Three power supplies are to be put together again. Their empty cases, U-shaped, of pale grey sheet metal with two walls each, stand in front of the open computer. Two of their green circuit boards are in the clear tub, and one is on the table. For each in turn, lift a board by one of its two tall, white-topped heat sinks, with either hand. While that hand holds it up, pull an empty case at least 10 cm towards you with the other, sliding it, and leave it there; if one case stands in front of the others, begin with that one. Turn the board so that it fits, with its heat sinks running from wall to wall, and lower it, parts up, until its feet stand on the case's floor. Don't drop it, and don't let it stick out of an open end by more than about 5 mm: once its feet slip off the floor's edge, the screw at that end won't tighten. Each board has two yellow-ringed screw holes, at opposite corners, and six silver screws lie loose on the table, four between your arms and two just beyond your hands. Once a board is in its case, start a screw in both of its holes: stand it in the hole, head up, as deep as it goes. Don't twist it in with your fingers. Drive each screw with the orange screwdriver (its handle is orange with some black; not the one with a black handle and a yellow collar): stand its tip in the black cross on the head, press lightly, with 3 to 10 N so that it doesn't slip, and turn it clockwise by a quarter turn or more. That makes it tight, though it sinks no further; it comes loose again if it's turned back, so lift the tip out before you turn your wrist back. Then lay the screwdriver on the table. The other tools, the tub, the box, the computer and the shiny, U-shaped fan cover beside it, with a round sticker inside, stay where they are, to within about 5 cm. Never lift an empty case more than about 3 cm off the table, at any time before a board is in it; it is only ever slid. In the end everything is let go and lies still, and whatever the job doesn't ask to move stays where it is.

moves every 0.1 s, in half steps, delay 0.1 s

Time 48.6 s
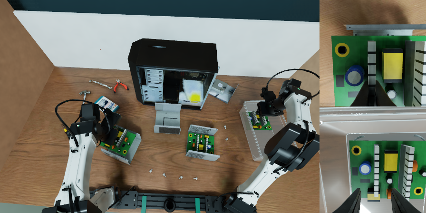C560 R630693350500598522600500500031 L445681316511595530593501462006

L504540498
L504540498
L504544498
L502548500
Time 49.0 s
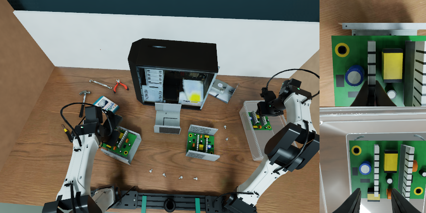C560 R630693350500598522600500500031 L445687316510595530593502463006

L502552500
L504556498
L504552496
L504548494
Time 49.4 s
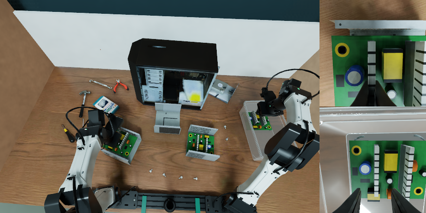C560 R630693350500598522600500500031 L445695317510595530593502463006

L504538496
L504532496
L506522496498500496500
L508512498498500494500
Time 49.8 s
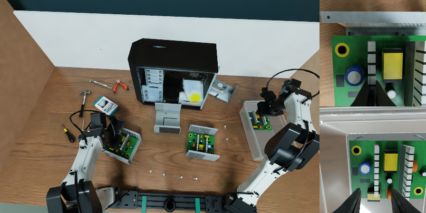C560 R630693350500598522600500500031 L445699316510595529593501463006

L508508498
L510506499
L508506500
L508506500
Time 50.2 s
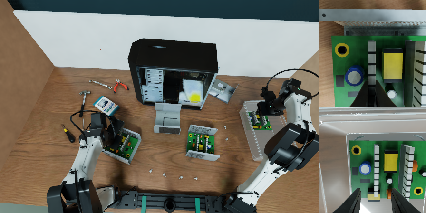C560 R630693350500598522600500500031 L445699316511595529593501463006

L508506500
L508506500
L506506500
L506504500
L504504498
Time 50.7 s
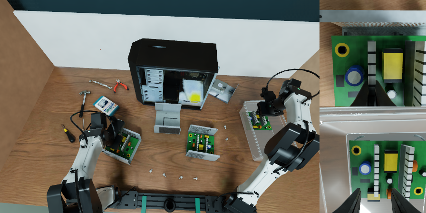C560 R630693350500598522600500500031 L445700316512595529593499463006

hold
hold
hold
hold
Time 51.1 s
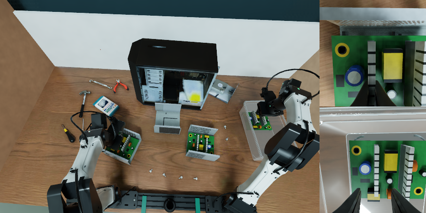C560 R630693350500598522600500500031 L446700316513595529593499463006

L500508502
L500518502
L500526498
L502528494
L502524496
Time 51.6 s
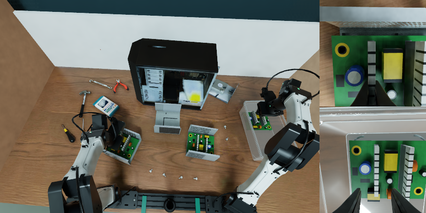C560 R630693350500598522600500500031 L446704316513595529593499463006

L500518498
L500510498
L500504498
hold
